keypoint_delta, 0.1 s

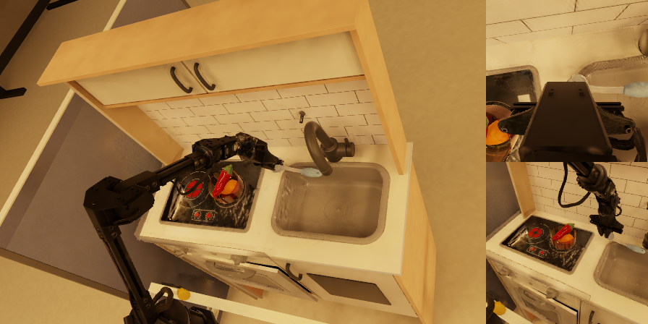R -285 693 500, 12 96 27, 91 0 -42, 7. Camera 813, -38 74 56, 89 46 0

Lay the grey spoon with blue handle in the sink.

R540509457516501492501501493
